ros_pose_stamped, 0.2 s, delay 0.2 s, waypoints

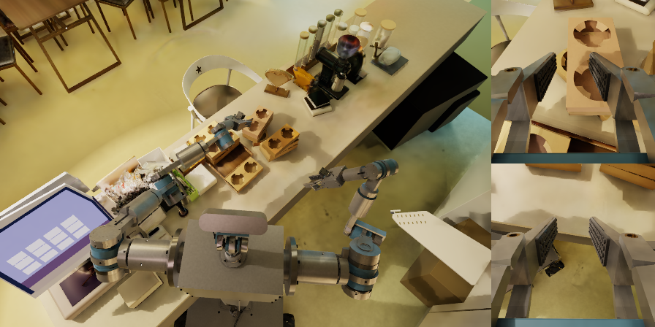R 418 -299 229, 27 42 -87, 83 -55 -1, 38. L 800 4 162, 68 -33 -65, -43 -90 1, 39. Camera -162 -34 1406, 48 2 -87, 7 -100 2
right_pose: {position: {x: 0.4178, y: -0.2986, z: 0.2291}, orientation: {x: -0.852, y: -0.457, z: -0.224, w: 0.124}}
right_gripper: {position: 0.0384}
left_pose: {position: {x: 0.7998, y: 0.0041, z: 0.1624}, orientation: {x: 0.887, y: -0.198, z: 0.407, w: 0.094}}
left_gripper: {position: 0.0392}

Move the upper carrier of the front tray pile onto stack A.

right_pose: {position: {x: 0.4178, y: -0.2987, z: 0.2292}, orientation: {x: -0.851, y: -0.459, z: -0.224, w: 0.126}}
right_gripper: {position: 0.0402}
left_pose: {position: {x: 0.7927, y: 0.0639, z: 0.1442}, orientation: {x: 0.888, y: -0.202, z: 0.404, w: 0.087}}
left_gripper: {position: 0.0403}
